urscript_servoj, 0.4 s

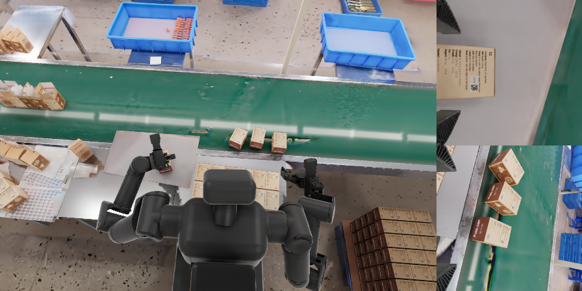R joints 25 -12 -31 -155 -3 71 42, 378 -328 209, 79 22 -58, 27 -96 0, 108. L joints 0 41 0 -114 103 55 74, 421 343 79, 44 15 -88, 33 -94 0, 96. Camera -185 15 1343, 49 2 -87, 7 -100 1
servoj([0.4298, -0.2109, -0.5343, -2.6988, -0.0482, 1.2361, 0.7275]) # right
rq_move(0) # right
servoj([-0.0027, 0.7069, -0.0013, -1.9873, 1.8000, 0.9622, 1.2957]) # left
rq_move(29) # left

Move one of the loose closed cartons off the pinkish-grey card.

servoj([0.0060, 0.6831, -0.0418, -1.9266, 1.6613, 0.9405, 1.1739]) # left
rq_move(31) # left
